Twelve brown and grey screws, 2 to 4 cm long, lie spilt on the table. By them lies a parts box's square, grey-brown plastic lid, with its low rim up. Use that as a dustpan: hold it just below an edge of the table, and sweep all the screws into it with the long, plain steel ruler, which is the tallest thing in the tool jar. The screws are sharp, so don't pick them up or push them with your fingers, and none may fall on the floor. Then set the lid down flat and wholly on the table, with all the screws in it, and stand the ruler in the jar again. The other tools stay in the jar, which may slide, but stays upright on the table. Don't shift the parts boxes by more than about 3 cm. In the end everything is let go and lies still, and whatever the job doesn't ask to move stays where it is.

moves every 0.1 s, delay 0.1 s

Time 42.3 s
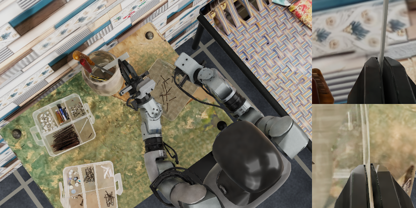C580 R523812337446575539559499581007e576776288 L479757330452456576577522560012e507773249

R500499500500500500513 L500500500500500500521
hold
hold
hold
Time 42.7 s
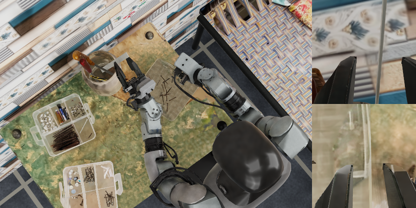C580 R523812337446575539558500581020e576776288 L479757330452456576577522560032e507774249

hold
R500491501502500501500 L503504494
R500483501503500502500 L507508488
R505473507505500504500 L509507479
R512469512506501504500 L508503474
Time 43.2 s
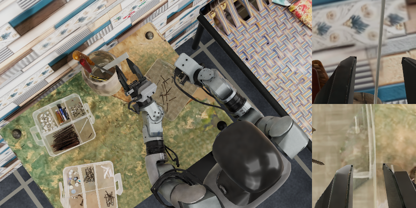C580 R522807336444573539557501582020e577776288 L480760326452457577577521560032e507775245

R511478511505501502500 L505498481
R513484512505501502500 L501492484
R516488514504501502500 L496491484
R517487516505501503500 L493493482
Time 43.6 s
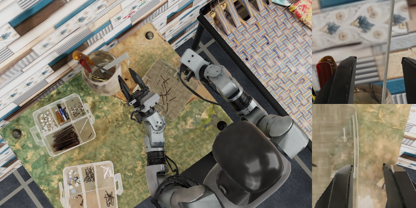C580 R527801339443570543558497582020e580776290 L482759319453456577577523560032e507777238

R513488514504501503500 L493492485
R509491510503500503500 L494494490
R508492509503501502500 L494495491
R508493509503501502500 L494497491
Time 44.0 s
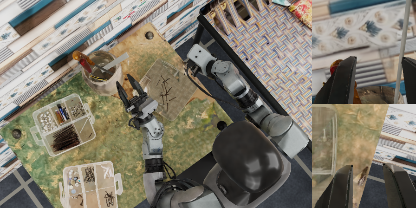C580 R530799342441568544558497582020e583776291 L480757315454456577577522560032e505777234

R508492510503501502500 L494497491
R508493510503501502500 L494497492
R508493509503501501500 L494497492
R508494509503501501500 L494498491
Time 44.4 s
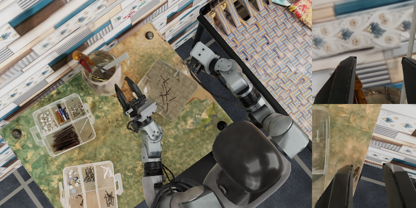C580 R532797344440566545558497582020e585775292 L479756313454456577577522560032e505777231

R508494509503501501500 L494497492
R506495507502501501500 L495498494
R504495506 L496499496
R503496506 L496500497
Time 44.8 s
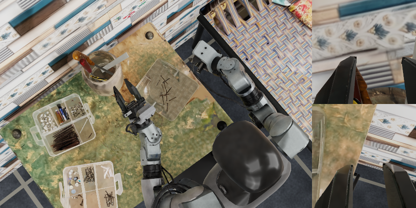C580 R533797344440566545557496582020e586775292 L479755312454456577577522560032e504777230

R504496506 L496500497
R504497506 L496501498
R502497504 L496501498
R501498503 L497501498
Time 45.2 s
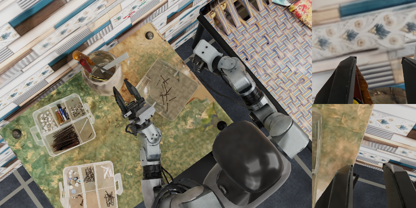C580 R534796345440565546558496582020e586775292 L478755311453456576577522560032e504777230

L498501499
hold
hold
hold
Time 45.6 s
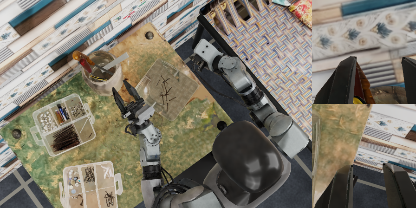C580 R534796346440565546558496581020e586775292 L478755311453456576577522560032e504777229

hold
hold
hold
hold
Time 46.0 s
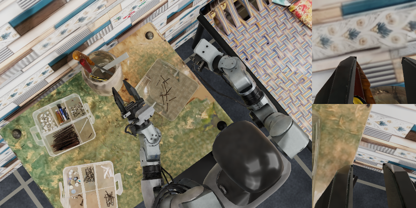C580 R534796346440565546558496581020e586775292 L478755311453456576577522560032e504777229

hold
hold
hold
hold
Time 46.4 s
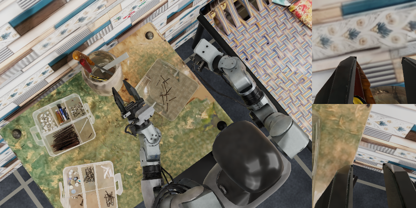C580 R534796346440565546558496581020e586775292 L478755311453456576577522560032e504777229

hold
hold
hold
hold
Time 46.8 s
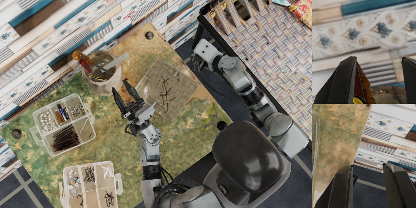C580 R534796346440565546558496581020e586775292 L478755311453456576577522560032e504777229

done
